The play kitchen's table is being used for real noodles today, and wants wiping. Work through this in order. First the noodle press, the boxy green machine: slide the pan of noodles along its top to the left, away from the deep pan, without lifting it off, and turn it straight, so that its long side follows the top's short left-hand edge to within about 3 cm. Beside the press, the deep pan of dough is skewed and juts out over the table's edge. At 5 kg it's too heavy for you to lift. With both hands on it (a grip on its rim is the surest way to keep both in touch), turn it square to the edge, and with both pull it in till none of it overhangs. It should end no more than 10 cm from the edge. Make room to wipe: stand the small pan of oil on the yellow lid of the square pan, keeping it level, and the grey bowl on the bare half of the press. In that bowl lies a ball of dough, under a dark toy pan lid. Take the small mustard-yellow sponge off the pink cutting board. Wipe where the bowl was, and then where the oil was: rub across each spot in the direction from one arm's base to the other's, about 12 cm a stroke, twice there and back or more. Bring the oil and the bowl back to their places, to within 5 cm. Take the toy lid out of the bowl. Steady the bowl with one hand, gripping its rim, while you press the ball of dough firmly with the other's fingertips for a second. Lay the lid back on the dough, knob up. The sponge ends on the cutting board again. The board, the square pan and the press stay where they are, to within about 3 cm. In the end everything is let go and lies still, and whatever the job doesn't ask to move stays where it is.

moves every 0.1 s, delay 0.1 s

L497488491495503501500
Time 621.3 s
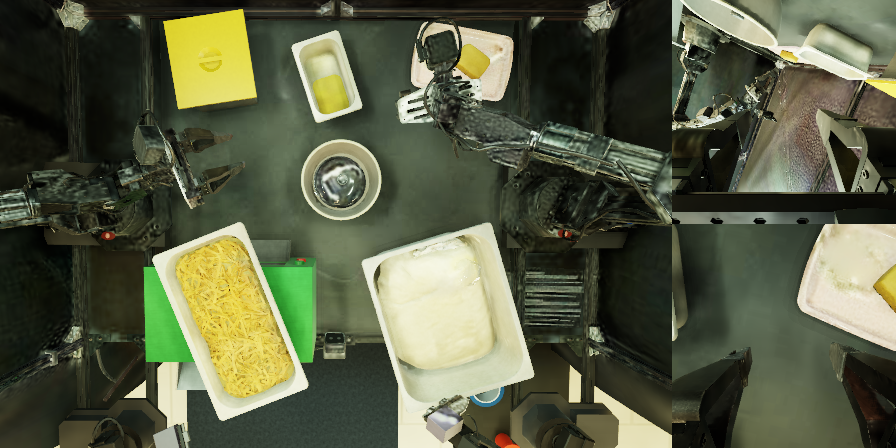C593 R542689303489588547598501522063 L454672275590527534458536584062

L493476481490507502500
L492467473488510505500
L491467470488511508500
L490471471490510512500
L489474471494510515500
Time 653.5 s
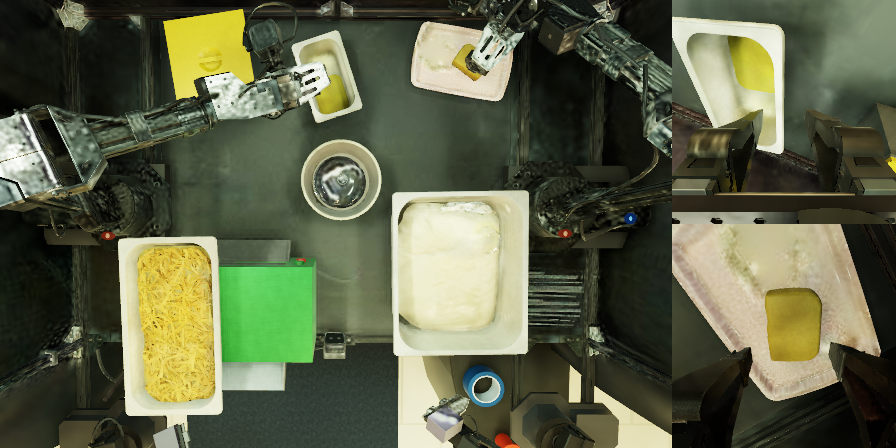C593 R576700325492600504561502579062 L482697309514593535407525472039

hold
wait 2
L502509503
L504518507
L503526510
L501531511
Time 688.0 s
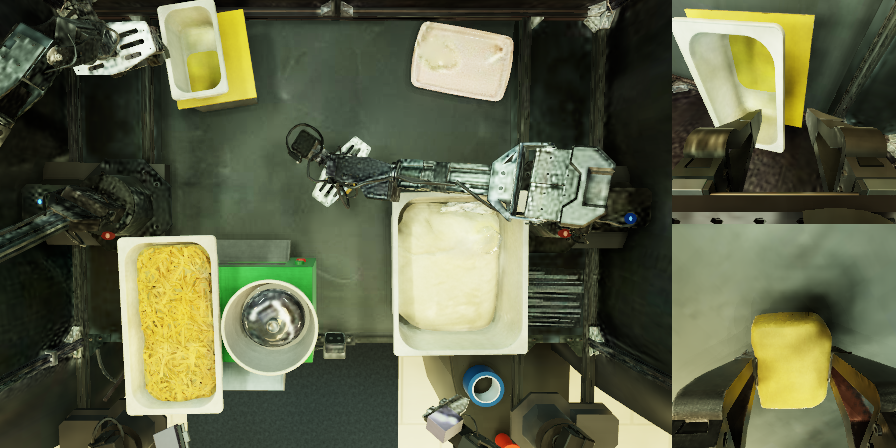C593 R499716265495600505562499579045 L420670317520593532404525488042

R472506496
R467506496
R460506496
R471507495
R502506494
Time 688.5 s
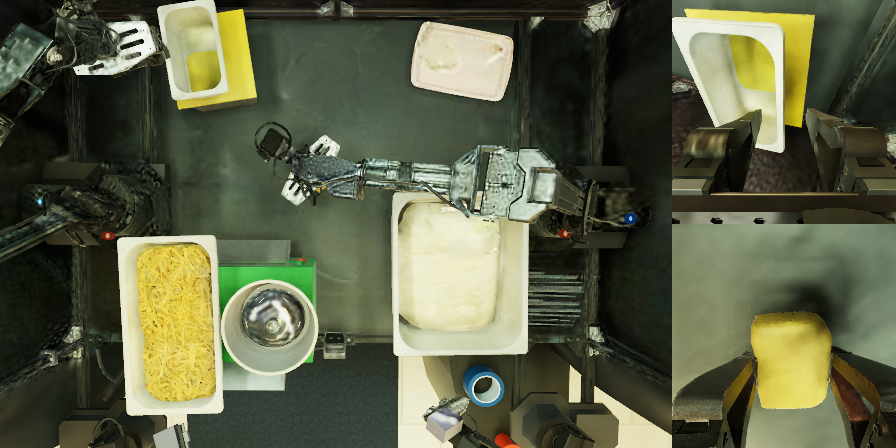C593 R484716266495600505561499579045 L420670317520593532404525488042

R526507494
R541506494
R537506495500499497490
R539506496500499497490
R544506497500500497490
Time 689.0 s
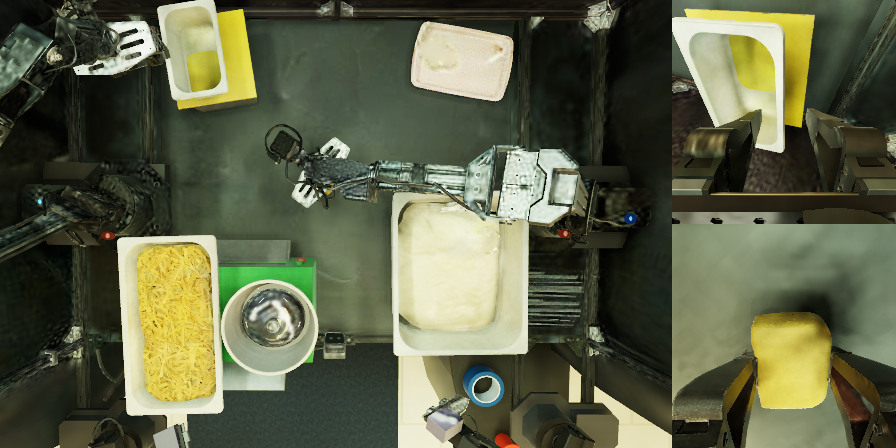C593 R492716264492600505561501579045 L420670317520593532404525488042

R551506497500500496490
R541507498499500496490
R541508500499500496490
R546508502500500496490
R552506502500500496490
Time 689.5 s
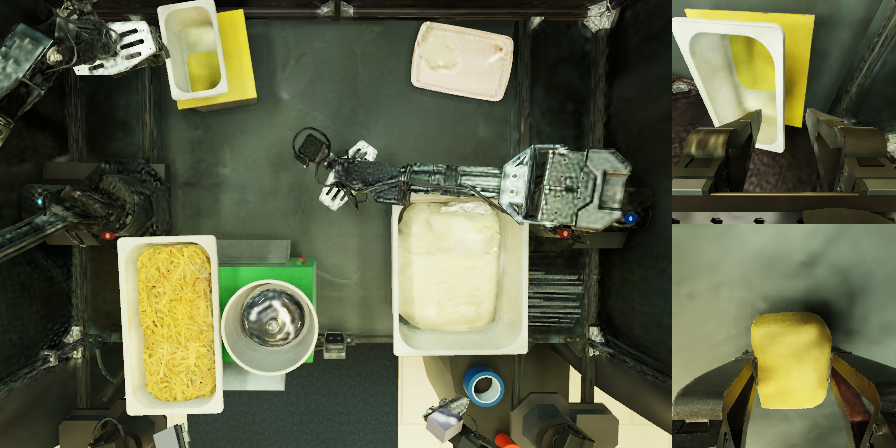C593 R505715263492600505561501579045 L420670317520593532404525488042

R541507502500500496490
R512508503499500496490
R486507503499500496490
R471506503500500497490
R475505502
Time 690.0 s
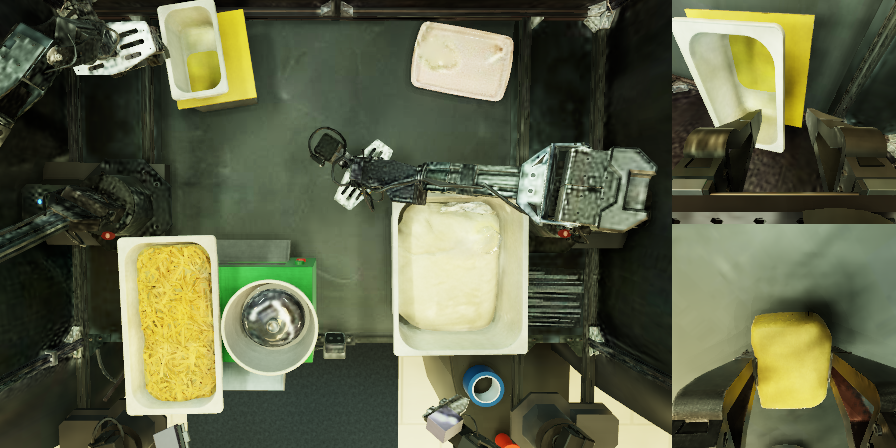C593 R510716263495600504561500579045 L420670317520593532404525488042

R473506501
R467506500
R461506499
R471506498
R471506497
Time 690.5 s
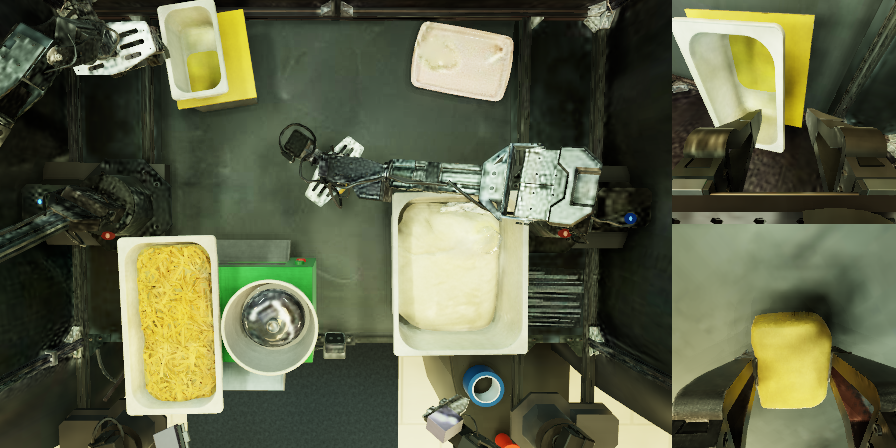C593 R495716265495600505561499579045 L420670317520593532404525488042

R466506497
R461506497
R472507496
R502507495
R526506495
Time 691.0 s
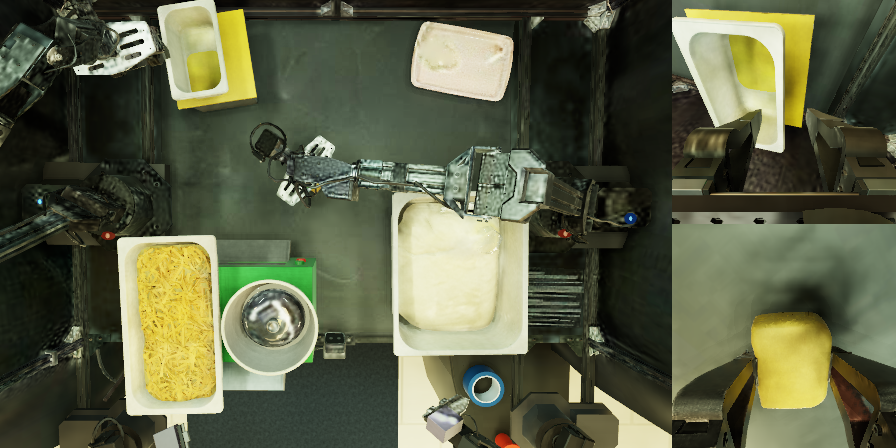C593 R483716266495600505561499579045 L420670317520593532404525488042

R541506494
R535506495499499497490
R537506496499500496490
R543506498499500496490
R551506498500500497490
